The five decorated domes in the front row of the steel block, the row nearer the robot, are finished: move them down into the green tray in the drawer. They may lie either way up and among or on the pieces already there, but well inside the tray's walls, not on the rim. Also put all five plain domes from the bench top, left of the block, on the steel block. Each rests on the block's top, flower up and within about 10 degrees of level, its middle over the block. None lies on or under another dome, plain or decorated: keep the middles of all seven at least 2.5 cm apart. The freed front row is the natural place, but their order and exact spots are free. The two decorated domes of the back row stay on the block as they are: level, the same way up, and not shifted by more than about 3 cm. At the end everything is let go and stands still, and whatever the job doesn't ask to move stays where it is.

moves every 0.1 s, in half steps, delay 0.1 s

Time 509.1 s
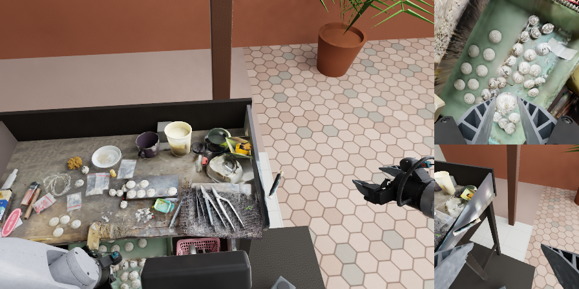C550 R588655356465558574591501542082e607621231 L422719318498592539560532427026e385590284

L484608508512494501490
L494574519509500500490
L498554510503502501490
L499528507501500502514
L500514500500500500513e520502535
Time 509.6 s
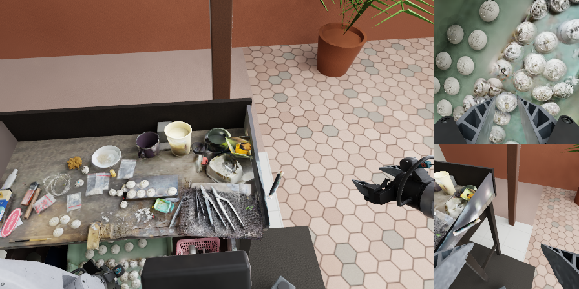C550 R588655356465558574591501542082e607621231 L419738321496588548562539432028e383612289

L499506498500500500508e518494529
L497502499
hold
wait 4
L500482491497500499500
L501464479495500498500
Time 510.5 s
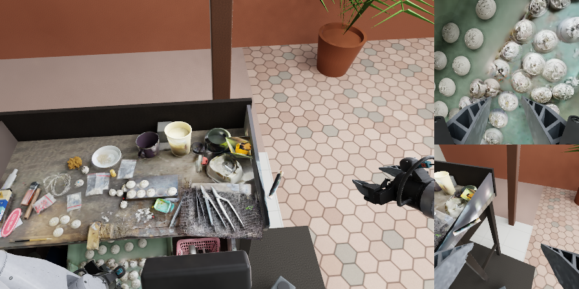C550 R588655356465558574591501542082e607621231 L419739321496588547562539432037e385611292

L502430470488500499500
L501402463484502499500
L495382482478504496500
L485374497470504498500
L469370527472508503500
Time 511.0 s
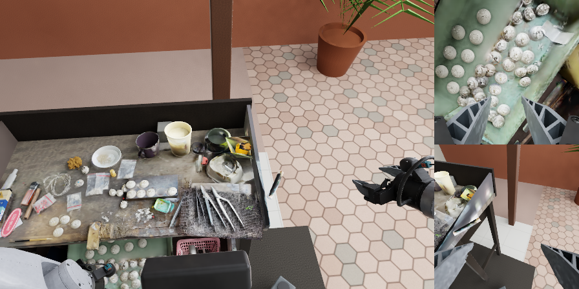C550 R588655356465558574591501542082e607621231 L419719311499596529562523425037e386588283

L464374535471512504500e576370460
L450402564476514506500e556424482
L444428595484516504500
L440466610490518503500
L440494615495518503500
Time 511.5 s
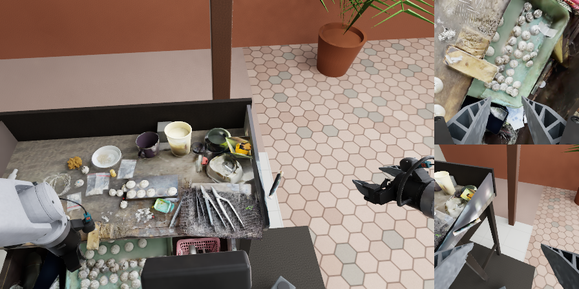C550 R588655356465558574591501542082e607621231 L409695324500600504552503415037e400565281

L450508598496514500500
L458510588496512500500e499544555
L468508564496510502500
L479508547500506500500
L491506523
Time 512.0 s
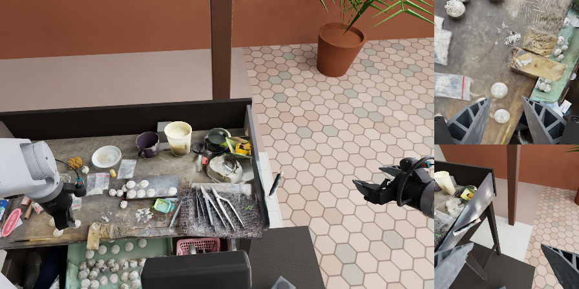C550 R588655356465558574591501542082e607621231 L397695346500600500542501409037e402572294

L499502507
hold
hold
L502520499
L502540499
L501544497
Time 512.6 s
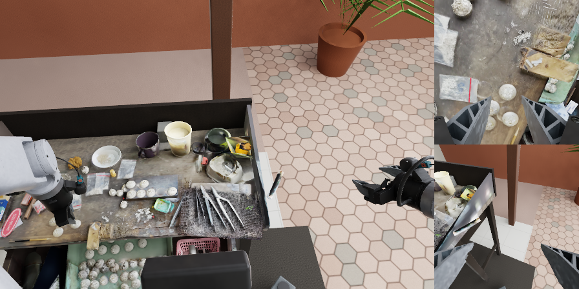C550 R588655356465558574591501542082e607621231 L396698348499600501541501409037e402574297

L504538498
L502526499
L502518499
L502508499499500498478
L500500500500500500478
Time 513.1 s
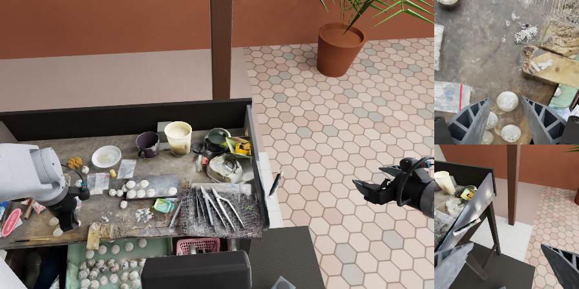C550 R588655356465558574591501542082e607621231 L396704348499600500541501409032e401578300

L500500500500500500488
L500490500500500500489
L500492500500500500489
L499496498500500500489
hold
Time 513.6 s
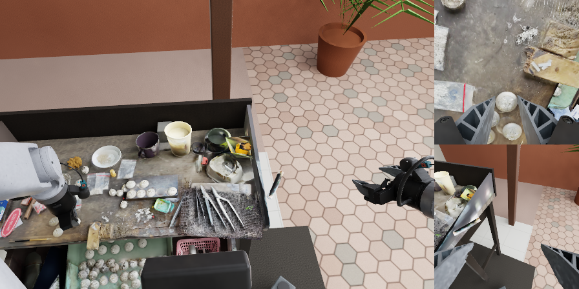C550 R588655356465558574591501542082e607621231 L396703349500600501541501409027e401578299

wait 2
L502478499
L504454500
L534446523500498500490
L565452538500494500490
L598472557502494499490
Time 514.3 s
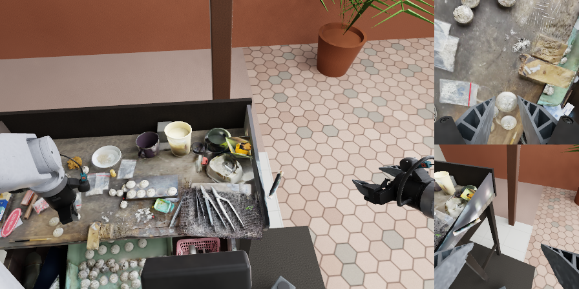C550 R588655356465558574591501542082e607621231 L401695350500600499543499410027e404574299

L615490564502494499490
L623500567500494500490e542524550
L623502567500494500490e546530553
L626502567502492499490
L623502567500492500490
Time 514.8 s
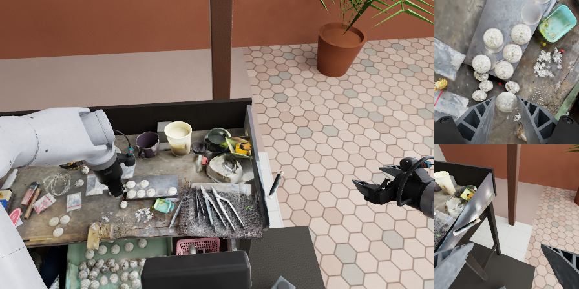C550 R588655356465558574591501542082e607621231 L430692366500600500551500414027e416577309

L612506559500494500490
L602510553502496499490
L575524540502496499490
L552536527
L524538512
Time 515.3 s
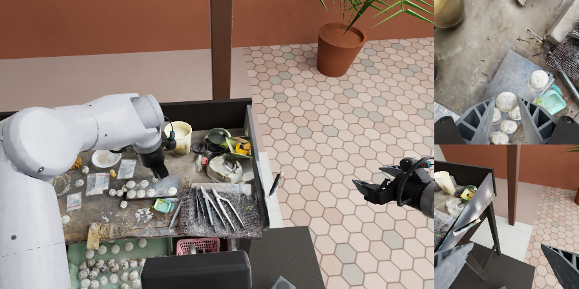C550 R588655356465558574591501542082e607621231 L453695379500600501556501417027e430585320

L511532503
L503518501500500500514
L504508498499500498512
L503502501499500498507e514496502
Le514494502
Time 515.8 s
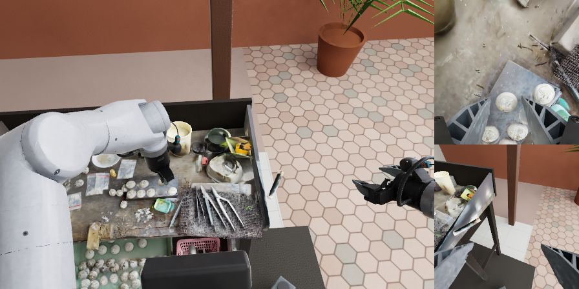C550 R588655356465558574591501542082e607621231 L456700380500600500556500417037e433590322

hold
hold
hold
hold
hold
L499482498500502500500
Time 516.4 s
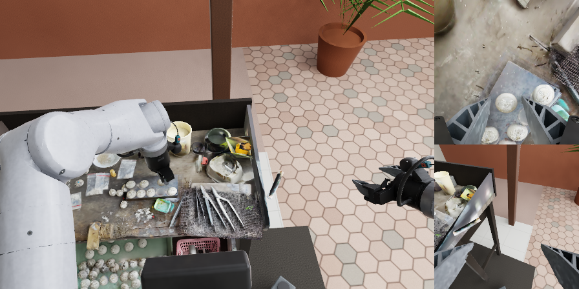C550 R588655356465558574591501542082e607621231 L456700380500600500556500417037e434589322

L498464496501506502500
L489466488501528502500
L478478475500548500500
L471492466500554500500
L470496464500558500500
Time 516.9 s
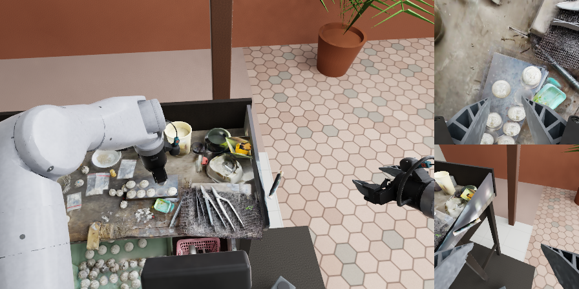C550 R588655356465558574591501542082e607621231 L453695377500600501532501405037e433583319

L475504466498548501500
L479508473498536501500
L487522484500520500500
L493530495500506500500
L497526495
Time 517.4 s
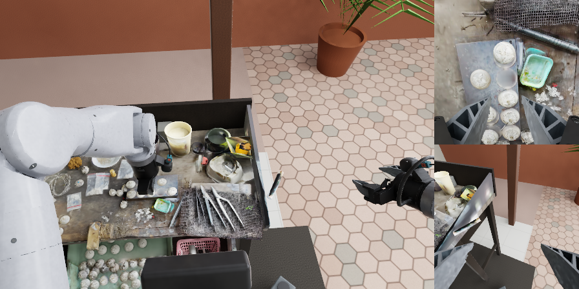C550 R588655356465558574591501542082e607621231 L449698371500600501499501400037e431579317

L499518498
L498508501500500500478e492508502
L500504500500500500478e491506500
L500504496500500500488
L500504496498500501490
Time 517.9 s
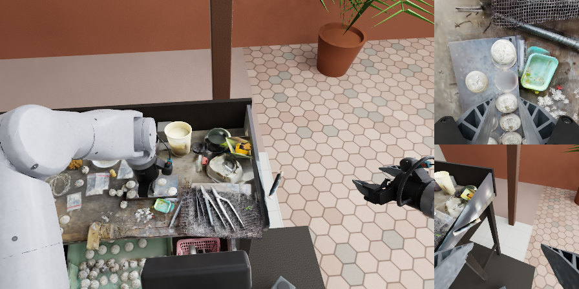C550 R588655356465558574591501542082e607621231 L448700371500600501499501400026e430581318

L500480496498500501490
L500456496500500500490
L500462504
L500484504
hold
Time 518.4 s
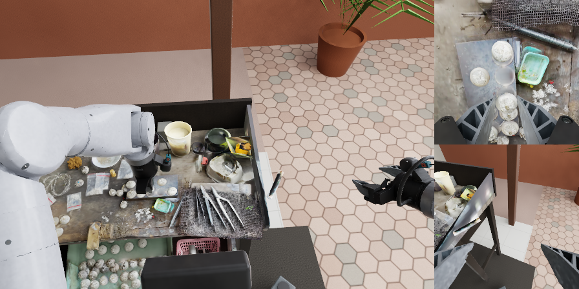C550 R588655356465558574591501542082e607621231 L448695371500600501498501400026e429578316

hold
L492488480500494500490
L483480459500490500490
L465484424502480499490
L451492393502472499490
L444496371502470499490
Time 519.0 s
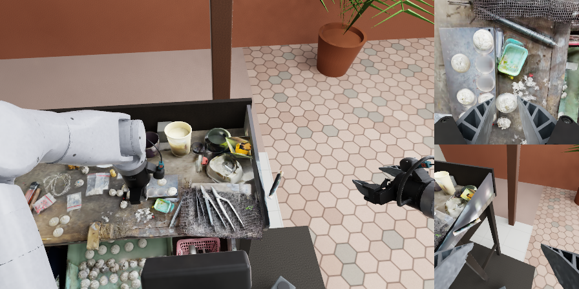C550 R588655356465558574591501542082e607621231 L443693359500600502510502400026e422572309

L446496370504468498490e404476412
L446498368504468498490e400488403
L452502369503468496490
L449530380509466495490
L444554394516466496490
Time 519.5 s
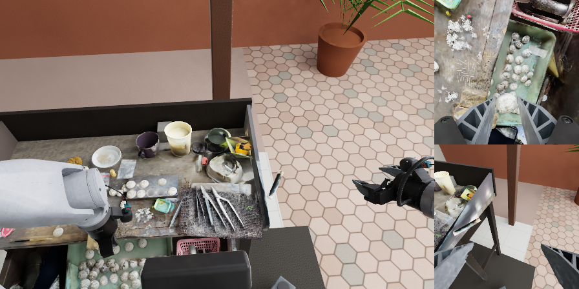C550 R588655356465558574591501542082e607621231 L428694327499600507538507408026e400569287

L451590420518470495490
L457616453524472494490e420610472
L461632460521476493490e423638477
L468636465519478492490
L476624481510484497490
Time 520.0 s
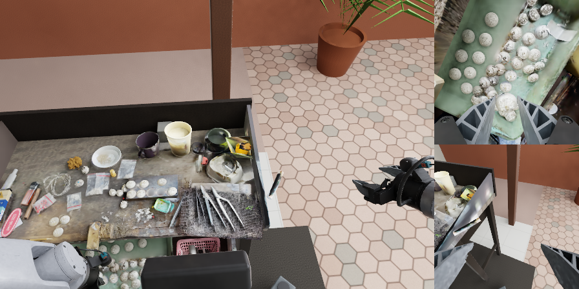C550 R588655356465558574591501542082e607621231 L416720315498596529558525422026e382590277

L489610492502490499490
L493580504
L497558499
L500530500500502500514
L500512500500502500513
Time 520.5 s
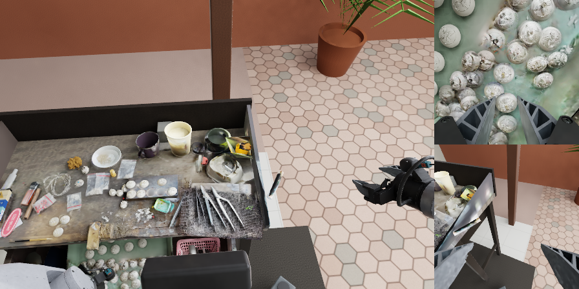C550 R588655356465558574591501542082e607621231 L413741314497595532563527427028e379611279

L498504501500500500508e509492527
Le510490524
hold
L496498502
hold
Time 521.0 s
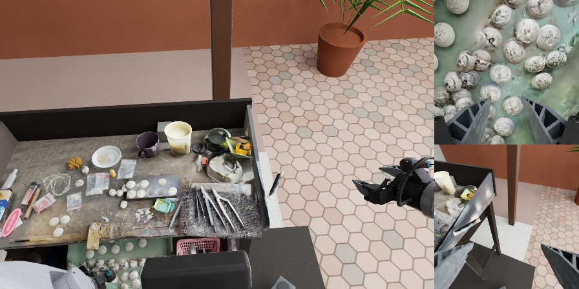C550 R588655356465558574591501542082e607621231 L413742314498595532563526427037e380611283

hold
hold
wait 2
L502476495
L502450490
L498410492496496497500
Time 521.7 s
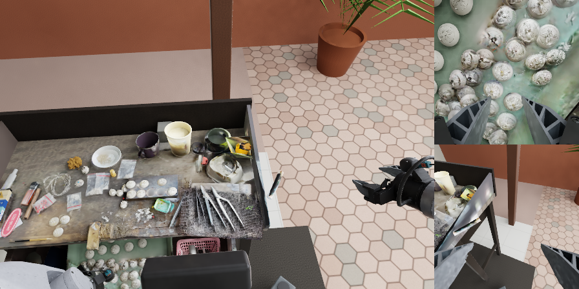C550 R588655356465558574591501542082e607621231 L413739313497595532562527426037e380606280

L495378494491492496500
L485354510486486494500e539340475
L469344518478484496500e564326480
L449358545479478499500
L442378553479472499500
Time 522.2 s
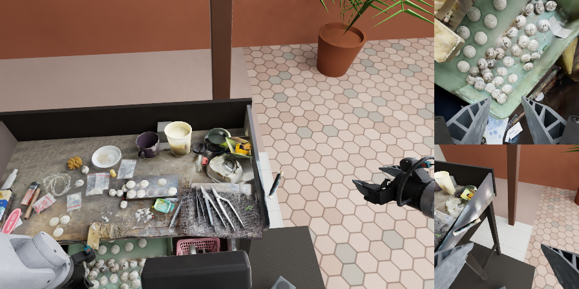C550 R588655356465558574591501542082e607621231 L410709311501599514572509431037e385579272

L427420588487464500500
L414456613491456500500
L422488606493456499500
L429506598496462500500
L450512569497472499500
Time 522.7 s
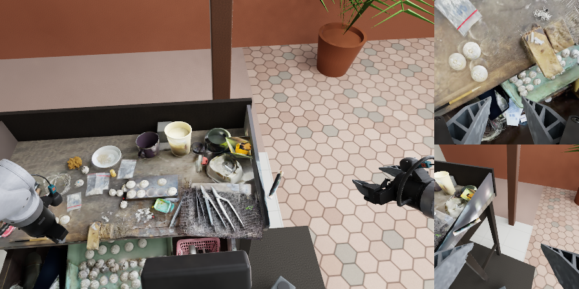C550 R588655356465558574591501542082e607621231 L392694333500600501592500461037e391573277

L462510549498480501500
L485506524498490501500
L497502506e510498515
L500502500e509494509
hold
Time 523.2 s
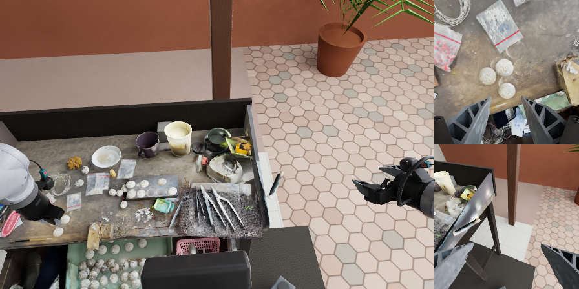C550 R588655356465558574591501542082e607621231 L386695342500600501596500473037e391578285

hold
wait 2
L502520499
L502538499
L504542498
L503536501
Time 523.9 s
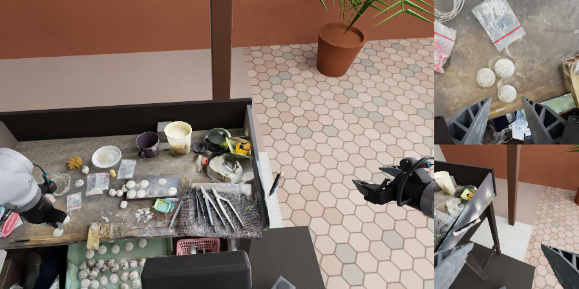C550 R588655356465558574591501542082e607621231 L386700341500600500596500473037e391579287

L503524501
L501516502
L501508502500500500478e506500511
L500500500500500500478
L500500500500500500488
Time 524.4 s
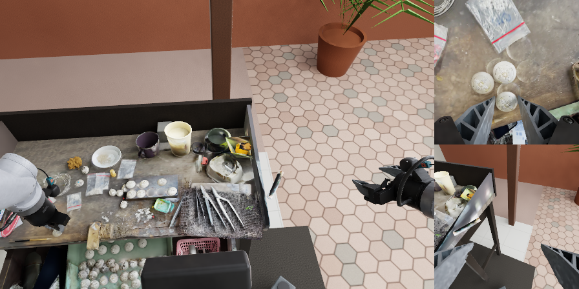C550 R588655356465558574591501542082e607621231 L385704342499600500596501473027e391582290

L502502499500500500490
L503500501500500500490
L502500499500500500490
L502478499
L503456501
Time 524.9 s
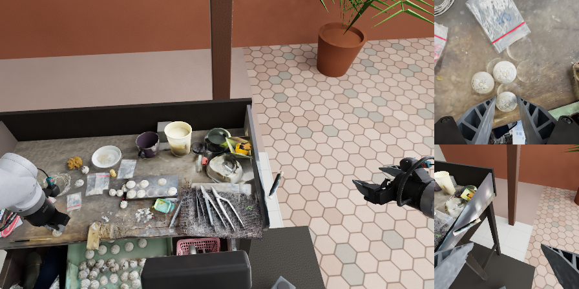C550 R588655356465558574591501542082e607621231 L386703341500600500596500473026e392581290

L526442516502506499490
L549442524502512499490
L587462540502520499490
L613482552500524500490e552480552
L626496551498528501490e563488564
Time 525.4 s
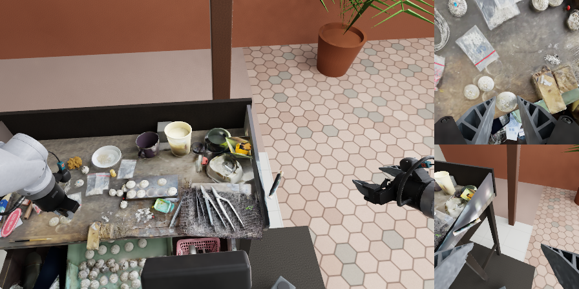C550 R588655356465558574591501542082e607621231 L398692347500600501593500464026e397575291

L624502550500528500490
L625502550500528500490
L622500551500528500490
L624500552500528500490
L622502551500526500490
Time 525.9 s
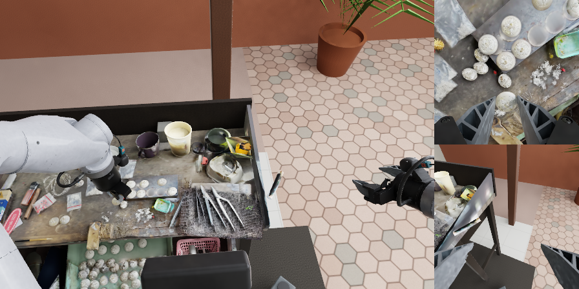C550 R588655356465558574591501542082e607621231 L430692361500600500582500443026e413574306

L613506547500524500490
L601510542500522500490e581518543
L572522530500516500490e570520534
L547534521501512502490
L520536508
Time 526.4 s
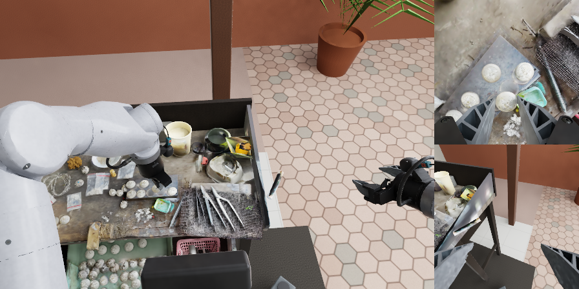C550 R588655356465558574591501542082e607621231 L454695371501600500570500429026e430579317

L508530503
L503516501500500500514
L502506499500500500513
L501500502500500500508e514494502
Le514494502
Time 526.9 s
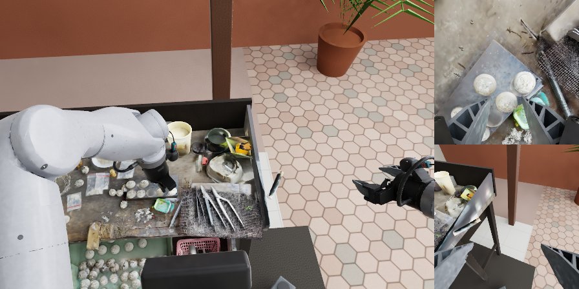C550 R588655356465558574591501542082e607621231 L456700371500600500569500428037e433583319

hold
hold
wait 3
L500476500
L497452499
L462450500503506501500
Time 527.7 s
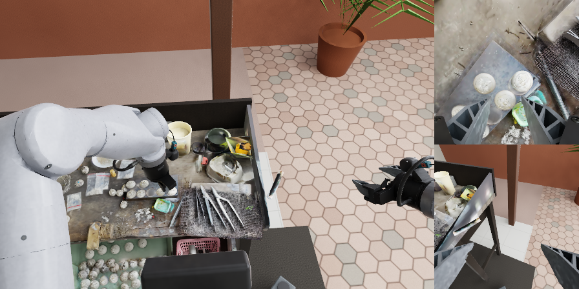C550 R588655356465558574591501542082e607621231 L456697371500600499569499428037e434581318

L427464495503512501500
L424482492500508500500
L440494493500506500500
L468498494
L487498498
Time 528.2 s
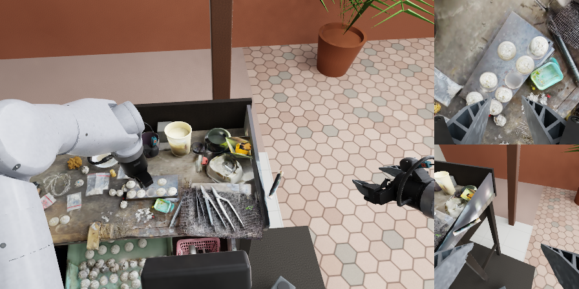C550 R588655356465558574591501542082e607621231 L442692370500600500563500422037e428576314

hold
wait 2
L498516501
L496534502
L497542499
L499538498
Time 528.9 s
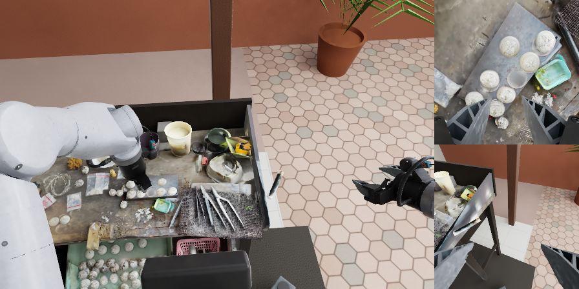C550 R588655356465558574591501542082e607621231 L441696370500600501563500422037e427577315

L500526500
L500518500
L501508502500500500478
L502504499500500500478
L503504496500500500488
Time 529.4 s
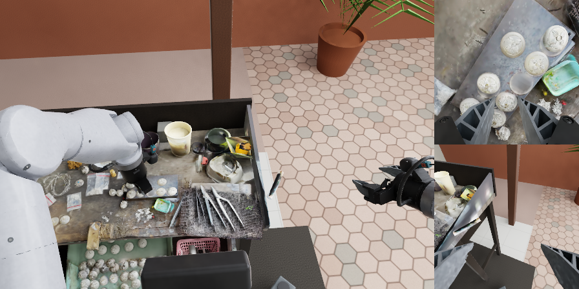C550 R588655356465558574591501542082e607621231 L440700370500600501563501423027e427581317

L503502496500500500489
L503480496497502499489
L503456496497502499489
L498464505
L497486504
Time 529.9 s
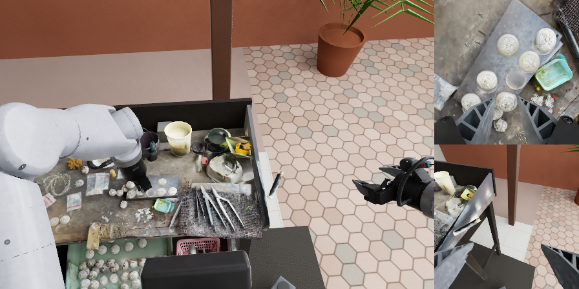C550 R588655356465558574591501542082e607621231 L441696370501600500563499422027e427578315

Le490500498
hold
hold
hold
hold
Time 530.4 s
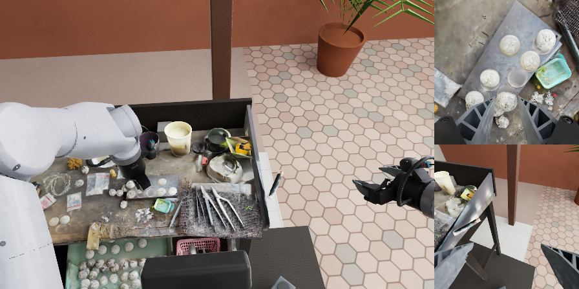C550 R588655356465558574591501542082e607621231 L441695370500600500563500422027e426577314

L499492480
L497484463503498501490
L491486428
L487492394503500501490
L486496374
L487496371504500498490e430470426
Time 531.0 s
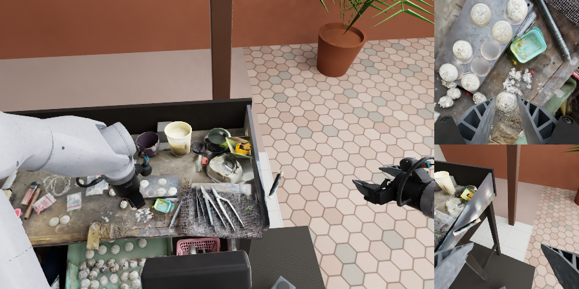C550 R588655356465558574591501542082e607621231 L439693353499600502563502422027e419570306

L487500371e426480424
L491502371503500496490
L488528387515500499490
L485554397522500500490
L486588422527498499490
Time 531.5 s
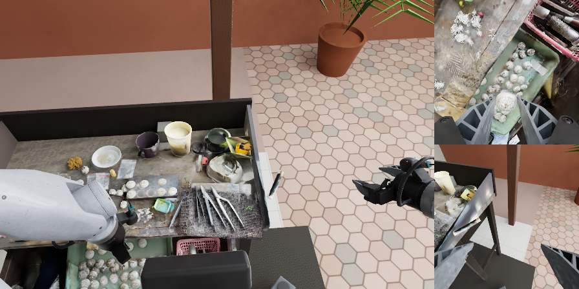C550 R588655356465558574591501542082e607621231 L434697324498599514562512423027e404568291

L486612448534498500490e438624550
L489626463528498501490e446660560
L491630475522496500490
L494612501516498501490
L497594511509500500490
